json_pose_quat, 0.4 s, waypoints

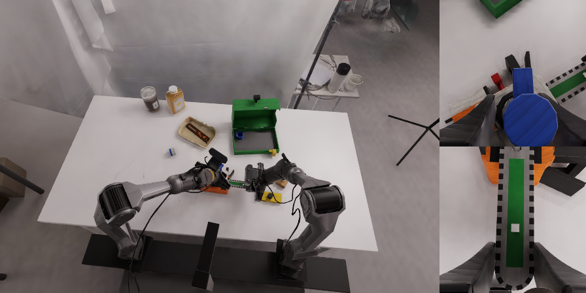R 258 -140 55, 5 49 -87, 100 -8 1, 32. L 275 -9 128, 48 -30 -82, -55 -83 -2, 35. Camera -150 -30 1059, 51 2 -86, 6 -100 1
{"right": {"position": [0.258, -0.140, 0.055], "rotation": [0.168, -0.710, -0.657, -0.189], "gripper": 0.032}, "left": {"position": [0.275, -0.009, 0.128], "rotation": [0.078, 0.913, -0.279, 0.288], "gripper": 0.035}}

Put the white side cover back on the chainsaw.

{"right": {"rotation": [0.173, -0.711, -0.657, -0.182], "gripper": 0.000}, "left": {"position": [0.270, -0.014, 0.111], "rotation": [0.085, 0.911, -0.282, 0.290], "gripper": 0.000}}
